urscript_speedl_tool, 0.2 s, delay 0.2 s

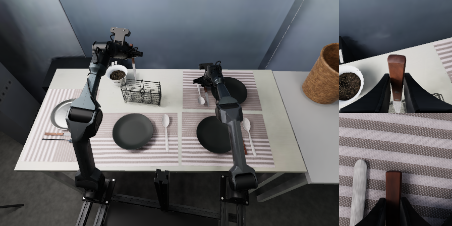R 218 942 798, -3 93 37, 100 0 8, 15. L -174 641 734, 26 68 69, 96 -7 -29, 15. Camera 958, 0 85 53, 100 0 0

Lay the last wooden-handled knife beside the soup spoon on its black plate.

speedl(in_tool([0.001, 0.000, 0.002, 0.00, 0.00, 0.00]), a=5) # right
rq_move(255) # right
speedl(in_tool([0.000, 0.002, -0.003, 0.00, 0.00, 0.00]), a=5) # left
rq_move(255) # left
